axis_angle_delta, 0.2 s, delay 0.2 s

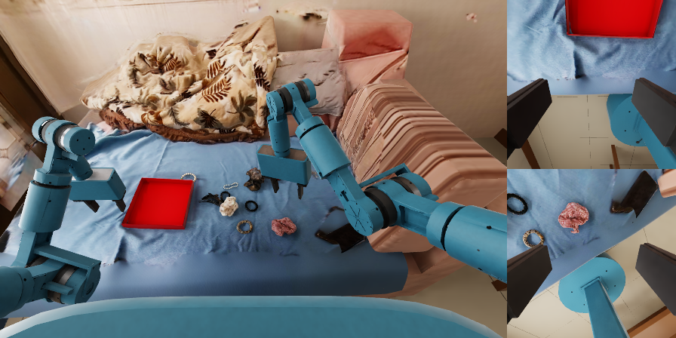R 512 -119 268, -9 -21 -97, -45 -86 23, 72. L 473 425 237, 2 2 -100, 2 -100 -2, 72. Base. Camera 60 -1 859, 68 -1 -74, -1 -100 1

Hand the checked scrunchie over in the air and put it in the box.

right rotation: -0.28 0.95 0.11 0.1
left position: 0.0 0.0 0.0
base: 1.8 0.9 -0.2
